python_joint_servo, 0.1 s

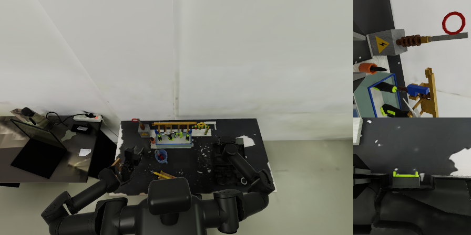R joints -18 -56 36 -98 -150 -30 -63, 442 -392 61, 24 -1 -97, -97 5 -24, 7. L joints 8 75 -29 -137 65 9 37, 393 208 201, 83 -26 -50, -30 -95 0, 45. Camera 44 -28 1300, 46 -3 -89, -6 -100 0
right.servo_j([-0.317, -0.969, 0.632, -1.718, -2.627, -0.521, -1.093])
right.gripper.move(0.007)
left.servo_j([0.147, 1.317, -0.514, -2.383, 1.132, 0.153, 0.639])
left.gripper.move(0.045)

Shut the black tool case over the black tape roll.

right.servo_j([-0.130, -1.069, 0.530, -1.923, -2.652, -0.602, -0.910])
right.gripper.move(0.000)
left.gripper.move(0.046)
